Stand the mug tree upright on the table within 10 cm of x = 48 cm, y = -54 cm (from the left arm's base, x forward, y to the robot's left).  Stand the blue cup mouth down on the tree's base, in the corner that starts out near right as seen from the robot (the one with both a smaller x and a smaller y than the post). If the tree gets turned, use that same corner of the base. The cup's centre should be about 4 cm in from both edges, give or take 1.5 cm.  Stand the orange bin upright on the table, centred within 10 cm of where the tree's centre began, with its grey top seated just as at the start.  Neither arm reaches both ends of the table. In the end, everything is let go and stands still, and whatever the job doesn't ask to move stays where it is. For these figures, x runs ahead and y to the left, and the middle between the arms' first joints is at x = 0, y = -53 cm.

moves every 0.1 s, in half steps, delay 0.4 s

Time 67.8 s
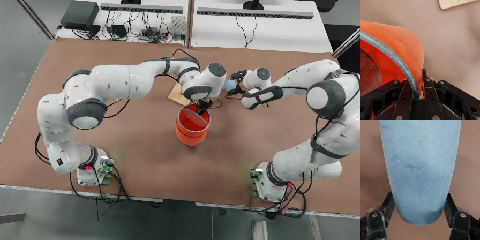C566 R596759416490596527593499537062e632616326 L533718358497600497565505576008e422626326

R496504506 L506504502
R496504506 L506502504
R496504506 L506502504
R496504506 L506502504
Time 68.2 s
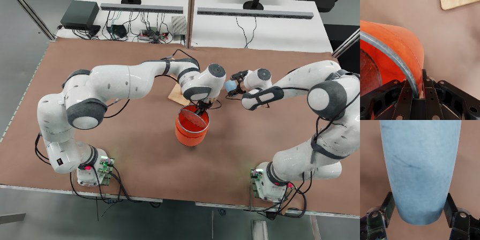C566 R596759415490596527593499537062e631615325 L532719357496600496565506576008e422626326

R496504506 L506502502
R496504506 L504502502
R496504506
R496504506
R496504506
R496504506
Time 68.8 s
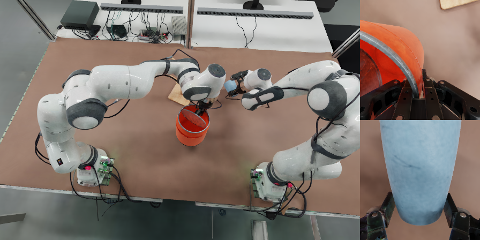C566 R596759415490596527593499537062e631615325 L533719358497600496565505576008e422626326

R496504506
R498502504
hold
hold
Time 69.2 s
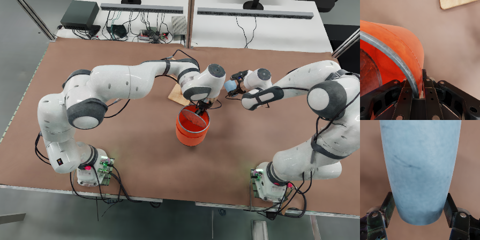C566 R596759415490596527593499537062e631615325 L533719358497600496565505576008e422626327

hold
hold
hold
R496498496500498496490 L489500509
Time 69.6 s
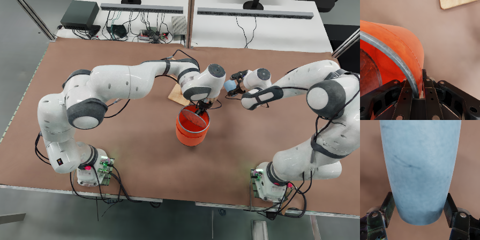C566 R596759416490596527593499537062e631616326 L533719358497600496565505576008e422626327

R492496495502494494490 L475500516
R485496493503490488490 L454500528
R481492491503486482490 L433500535
R477490488504482478490 L413496539
R475486484506482473490 L399492538
R477482482506482471490 L393490537
R478478482506482469490 L392490533
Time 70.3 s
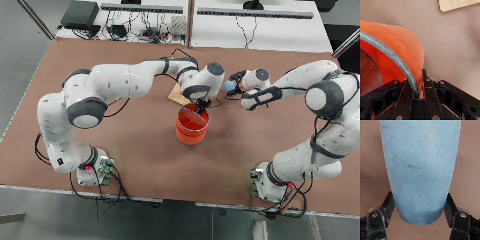C566 R594760415491596528591497541062e630616326 L531720361497600496564505577008e421625327

R481474483508482469490 L392492531
R483470485507482467490 L394492528
R485470485509482467490 L396494528
R487470487510482469490 L398492526496500496493
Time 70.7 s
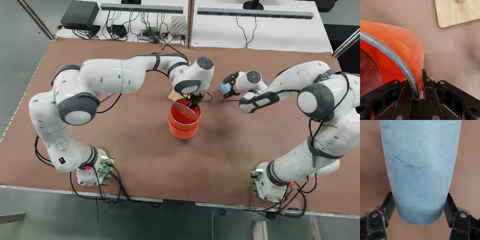C566 R588760413498595530585486551062e623616325 L520720369496600498564504576008e415621328

R487470487512482469490 L400492526496500494492
R489470489512480469490 L402492524494500494492
R487470489512480469490 L402492524494502494492
R487468489512482469490 L402492526494502494492
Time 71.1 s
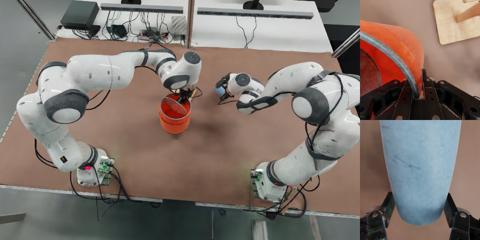C566 R583760411507594532575474561062e618616323 L507720377495600499565504576008e407616327

R487466491514482469490 L404492526494500494492
R485466491514482469490 L406490525494500494492
R483466493516480471490 L406490525494500494493
R483466493516480471490 L408490523493500492492
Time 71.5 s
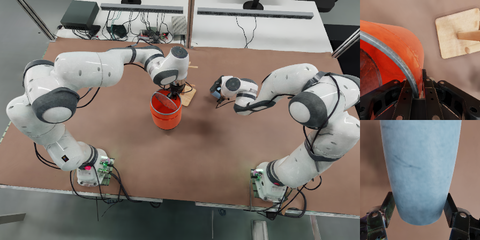C566 R578759409515592536562463569062e614616321 L494720384495600499565504576008e401613325

R481468493516480471490 L410490523495500492492
R481468493514480471490 L410490523495500492492
R477468494514480471490 L410490523495500492493
R478470496514478471490 L412490523493500492492
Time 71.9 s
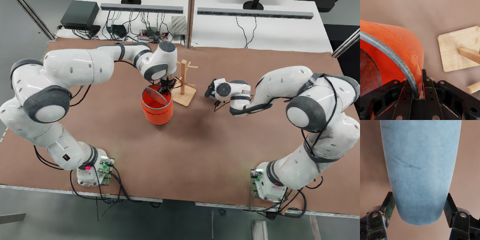C566 R574757407523588542548452574062e611616318 L481720392494600499565505576008e395610324

R478472498514476469490 L412490525493500492492
R478474500514476469490 L414492525495500492492
R476476502514474469490 L416492525495500492492
R474478502514474469490 L416492525495500490493
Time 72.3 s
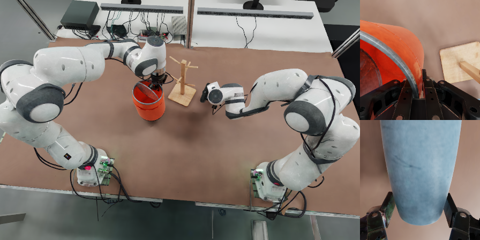C566 R569755404529583548533444576062e608616316 L468720399494600499565505576008e391609323

R472480502514474469490 L416490525495500490493
R472480504514474469490 L416490525495500490492
R470480504514474469490 L418490525495500490493
R470480506514474469490 L420490524495500490493
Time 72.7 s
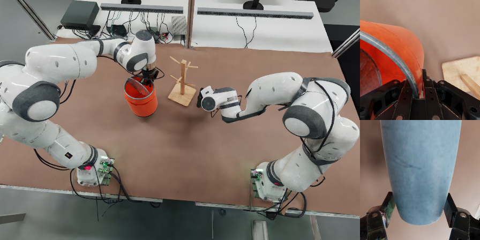C566 R565753401533577555516438577062e605616314 L456720406493600499565505576008e387608322

R468478506514474469490 L420490524497502490492
R468478506516474469490 L422490526497502490492
R466476505516474469490 L422490526497500490492
R466476505516474469490 L422490526497500492493
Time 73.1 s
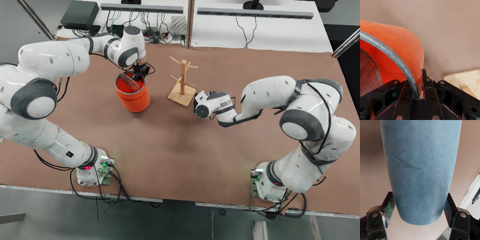C566 R560752399536570562497435576062e601617313 L442720414493600498565506576008e384607322

R466476505516474469490 L422490526497500492492
R464476505516474469490 L422490528497500492493
R464476505516474471490 L422490532497502492492
R462476505514474471490 L423490536497502492493
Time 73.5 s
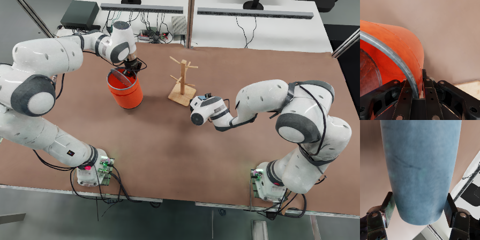C566 R555751397537563569479434572062e598619312 L430720421493600498565506576008e382607323

R462474505514474471490 L425490540499502492493
R462472505516472471490 L427490544499500492492
R462472505516472471490 L429492546499500492492
R462472503516472471490 L430494550497500492493
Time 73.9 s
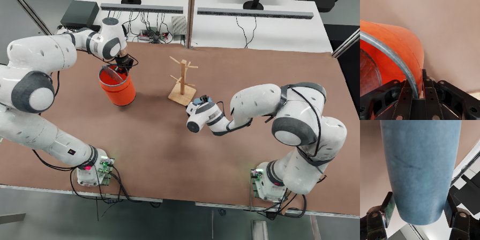C566 R550750395536555575461436566062e594620311 L417720426493600497565506576008e380607324

R460472503516474471490 L430498552497502492492
R460472503516474471490 L430500554497502492492
R458472503516472471490 L432500553497500492492
R458472503516472473490 L432498553497500492492
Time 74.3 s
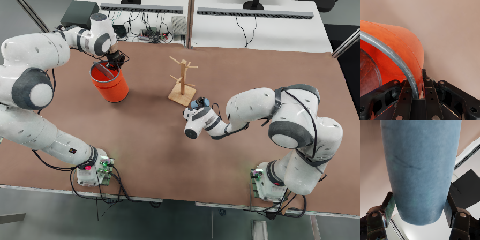C566 R545749394533548581444441558062e591622310 L404719432494600498565506576008e378608325

R458472501516472473490 L432498553497500492492
R458472501516474473490 L430496554495502492492
R458472499516474473490 L430496552495502492492
R456470499516472473490 L430496552495500492492
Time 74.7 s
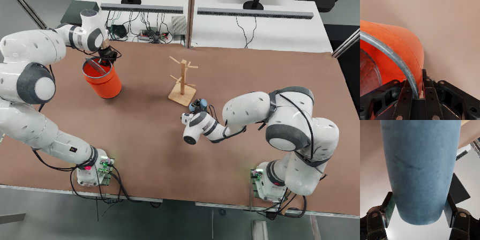C566 R540748392528542587429448548062e588623309 L391719439494600498565506576008e377609329

R454470500516472473490 L430496550495500492492
R456470499518472473490 L430496550495500492492
R456470497518472473490 L430494550495502492492
R456472495516472473490 L428494550495502492492
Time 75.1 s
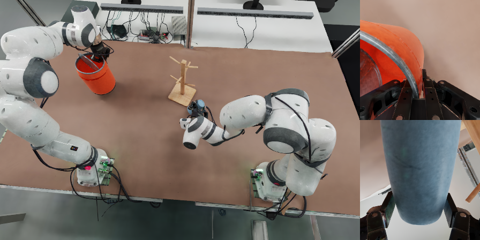C566 R535746390522535591418457537062e586625307 L379720447494600499565505576008e376611335

R456472495516472473490 L428494552495502492492
R456470497516472473490 L428494552495500492492
R456470501516472475490 L428496554495500492492
R456472505516472475490 L428496554497502492493
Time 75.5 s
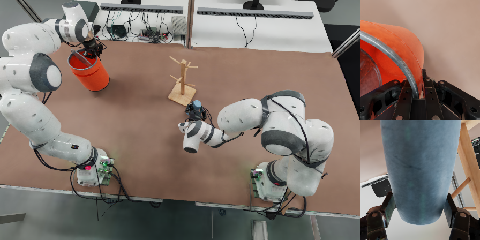C566 R529745389514530594408468524062e584626306 L367720454494600498565505576008e374614341

R457474515516472475490 L430498556498502494492
R458476523516472473490 L430500554498502494492
R459480537516474475490 L436508551498502494492
R458484551514476479490 L438516551497502492492
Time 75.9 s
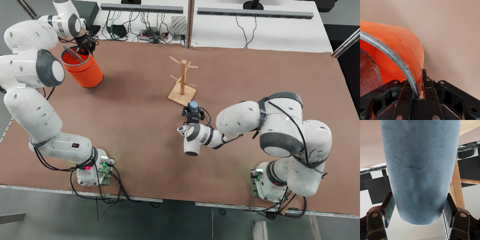C566 R523744387506525597403480511062e582627305 L354720461494600498564505576008e372618347

R461490563513480485490 L447532544497502492492
R465496569509484487490 L455542540498502494492
R471500570505488492490 L472550530498502494492
R475500568504492496490 L486550523500502494492
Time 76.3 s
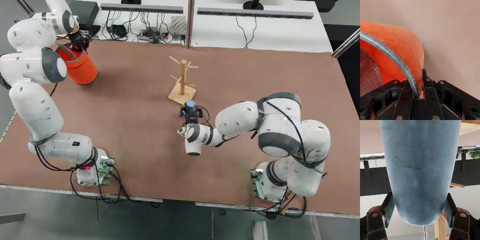C566 R518743390496521598400493498062e581628306 L343721468494600498564506576008e369623355

R478498558504494498490 L496538520500504494492
R480496550504494500490 L499530516502504494492
R481496542504494500490 L501520514504502494493
R483494535504494500490 L503516514504502494492
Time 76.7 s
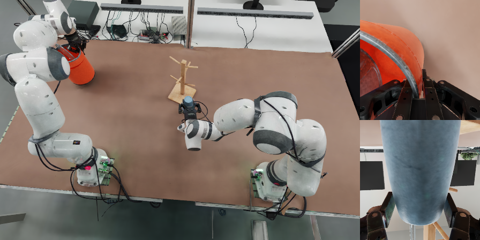C566 R515744397492519598400500492062e580630308 L335728472495600496564507577008e367629361

R485494533504494500490 L503514512504502494492
R486492529504494500490 L505510510504502494492
R486492531504494500490 L505510510504502494492
R486492531504494500490 L505510508504502494492
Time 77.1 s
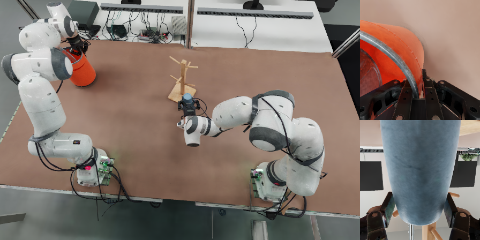C566 R514745403492519598400500492062e579633311 L334735473495600495564507576008e366633364

R487492533504494500490 L505512508504502494492
R488490529504494500490 L504508506504502494493
R488490525504494500490 L504508506504502494492
R489488519502494502490 L506508506504502494493
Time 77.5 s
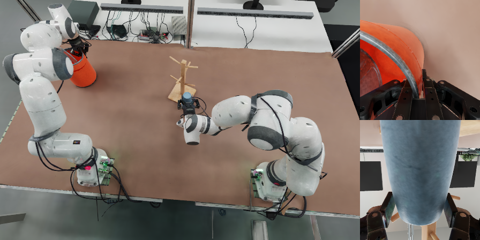C566 R514746405492518598400501492062e578634312 L334737473495600495564507576008e366634365

R489488515502494502490 L506508506504502494492
R489486515504494502490 L506508506504502494492
R489486515504494500490 L506508504
R493488513 L504506500
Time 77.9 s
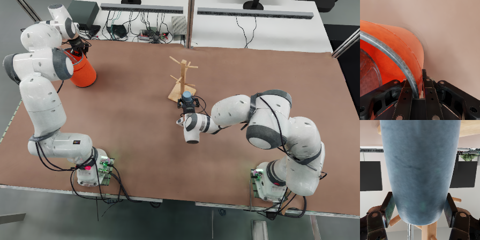C566 R513746407492518598400501492062e578635313 L334737474495600495564507576008e366634365

R497492508 L502504500
R498496504 L502504498
L502504498
L502504498
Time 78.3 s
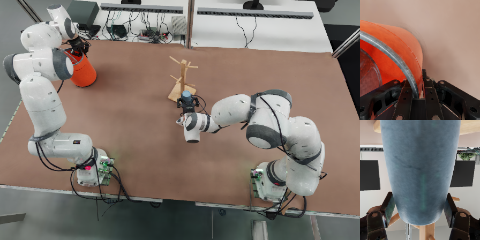C566 R512745409490517598401501490062e578635313 L334738474497600497565504576008e366634365

L502504498
L502504498
L502504498
L502504496
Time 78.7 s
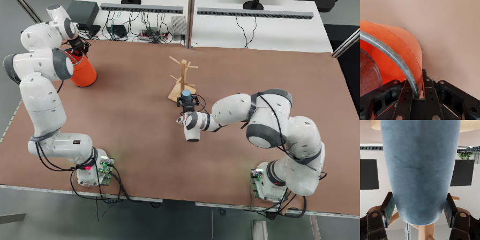C566 R512745410489517598401501489062e579635314 L334738475498600497565503576008e366634365

L502504496
L502504496
R496502504 L502504496
R495506508498500502490 L502504496
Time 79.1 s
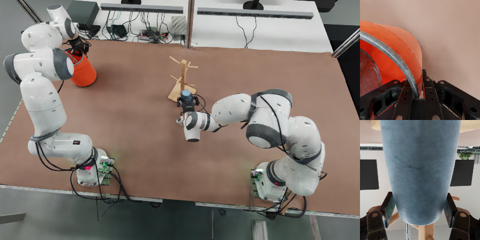C566 R512745410489517598401501489062e579635314 L334738475497600497565504576008e367634365

R491508513 L500504496
R493510515 L500504496
R495516514 L500504496
R495524514 L500504496
R495528512 L500504496
R497524510 L500504496
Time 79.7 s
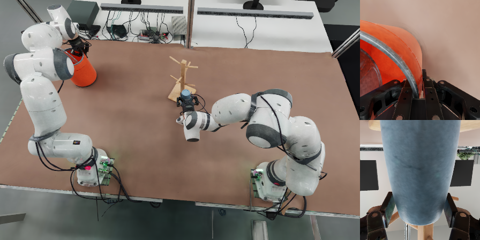C566 R511745410489517598401501489062e578635314 L335738475497600497565504576008e367634365

R497518508 L500504496
R499512508 L500504496
R498508506 L500504496
R498508506 L500504496
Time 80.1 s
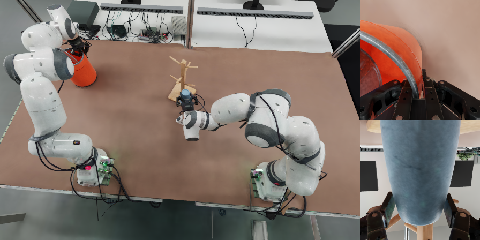C566 R511746411489518598401501489062e578636314 L335738475497600497565504576008e367634365

R498508506 L500504496
R500508504 L502504496
R500508502 L500504496
R502508502 L500504496
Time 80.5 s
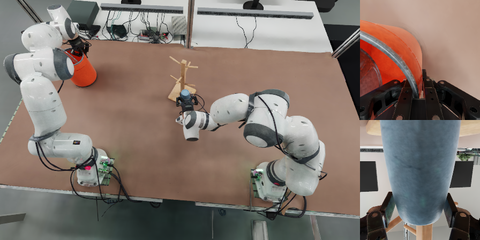C566 R510747411489518598401501489062e577637315 L335738475497600497565504576008e367634365

R502508500 L500504496
R502508500 L500504496
R502508500 L500504496
R502508500 L500504496
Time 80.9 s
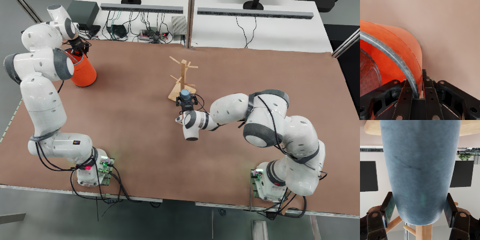C566 R510747412489517598401501489062e577637315 L335738475497600497565504576008e367634365

R502508500 L500504496
R502508500 L502504496
R502508500500500502522 L500504496498500500540
R502508500500500500522 L500504496498500500540
R502508500500500500522 L502504496498500500540
R500506500500500500515 L502502498498500500533
R496494498 L502502498498500500520
R494482498 L502502498498500500508
R496480496
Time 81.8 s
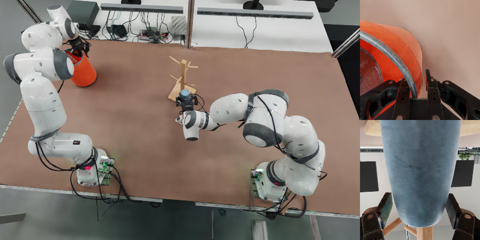C566 R511748412489517598401500489075e577638315 L334738475497600497565504576027e367634365

R498482494
R502486494
R503486492
R504488494
